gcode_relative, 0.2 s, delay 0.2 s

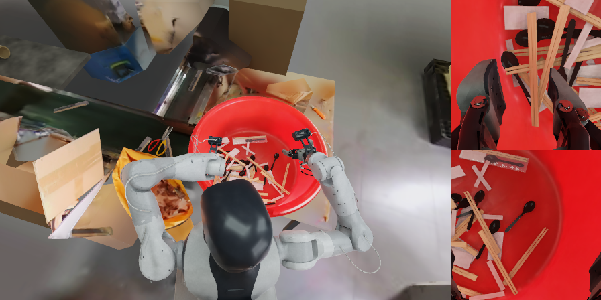R 453 -343 284, 77 20 -60, 26 -96 1, 126. L 485 38 150, 59 -5 -81, -18 -98 -7, 41. Camera -103 20 1257, 50 -3 -87, -6 -100 0

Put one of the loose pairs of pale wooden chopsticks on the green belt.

T2 G91 G1 X6.9 Y-1.2 Z-19.9 A0.2 B3.4 C0.4 S34.9
